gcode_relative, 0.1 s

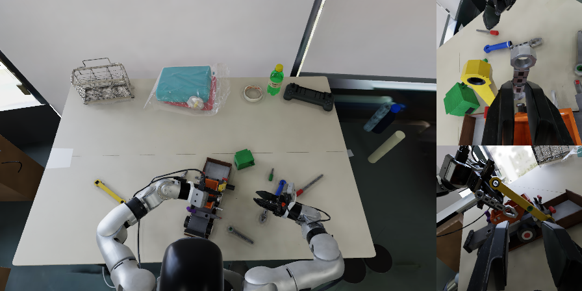R 276 -179 128, 42 91 0, 81 -37 -45, 29. L 282 -48 124, -3 -91 -42, -83 26 -50, 11. Camera -5 -37 995, 48 -2 -88, -3 -100 1

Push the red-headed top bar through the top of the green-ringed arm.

T1 G91 G1 X0.0 Y0.0 Z0.0 A0.0 B0.0 C0.0 S30.3
T2 G91 G1 X1.0 Y-0.3 Z-2.3 A0.0 B0.0 C0.0 S0.0
